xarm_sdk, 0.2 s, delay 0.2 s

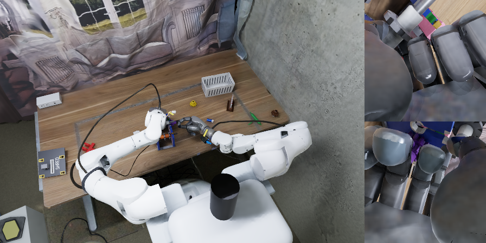R 478 -54 133, 22 96 -15, -81 27 53, 0, tips -40 -162 224, -40 -167 224, -8 -128 156, 13 -124 144, 20 -139 139. L 512 27 133, -9 16 -98, 99 -5 -10, 17, tips -50 158 222, -50 183 223, -16 144 139, 0 148 130, 17 150 127. Camera -195 170 1238, 52 -19 -83, -34 -94 0
right.set_servo_cartesian([478.0, -53.7, 132.9, 106.4, 56.6, -179.2])
right.set_gripper_position(0)
right.move_thumb(-39.9, -161.9, 224.3)
right.move_index(-40.2, -166.7, 224.2)
right.move_middle(-8.1, -128.0, 156.0)
right.move_ring(12.7, -124.2, 144.1)
right.move_little(20.2, -139.3, 139.1)
left.set_servo_cartesian([512.5, 27.4, 133.5, -174.1, -8.9, 86.4])
left.set_gripper_position(151)
left.move_thumb(-49.7, 157.9, 222.4)
left.move_index(-49.8, 183.4, 223.1)
left.move_middle(-16.4, 143.7, 138.7)
left.move_ring(0.4, 147.9, 129.7)
left.move_little(17.3, 150.3, 126.5)

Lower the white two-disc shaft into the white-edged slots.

right.set_servo_cartesian([478.0, -53.7, 133.0, 106.4, 56.6, -179.2])
right.move_thumb(-40.0, -161.6, 224.5)
right.move_index(-40.1, -166.4, 224.1)
right.move_middle(-8.1, -128.0, 155.9)
left.set_servo_cartesian([510.9, 27.9, 127.5, -174.0, -8.9, 86.4])
left.set_gripper_position(0)
left.move_index(-49.8, 183.2, 223.0)
left.move_ring(0.4, 147.9, 129.8)
left.move_little(17.3, 150.3, 126.6)
